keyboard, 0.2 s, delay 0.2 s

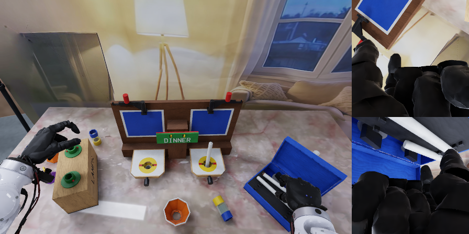R 353 624 291, -38 76 52, -72 12 -69, 17, tips -11 -136 177, -10 -166 179, -18 -134 104, -4 -136 98, 14 -135 95. L -302 451 379, 92 -2 38, -38 0 92, 24, tips 11 137 194, 11 171 182, 1 131 108, 14 131 99, 30 132 94. Camera 723, 0 70 71, 100 0 0

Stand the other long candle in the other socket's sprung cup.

R> d6 f1 s3 e2 j2 x1
